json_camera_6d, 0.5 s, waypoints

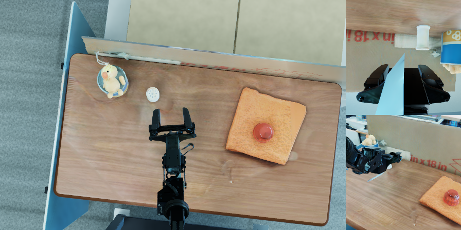R -3 0 1149, -4 -90 44, -100 6 3, 49. Camera 1240, 1 -7 -100
{"arm": {"position": [-0.003, 0.000, 1.149], "rotation": [0.055, 0.442, 0.895, -0.998, 0.059, 0.032], "gripper": 0.049}}

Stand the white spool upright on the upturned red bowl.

{"arm": {"position": [-0.040, -0.019, 1.176], "rotation": [0.086, 0.430, 0.899, -0.989, 0.147, 0.024], "gripper": 0.050}}
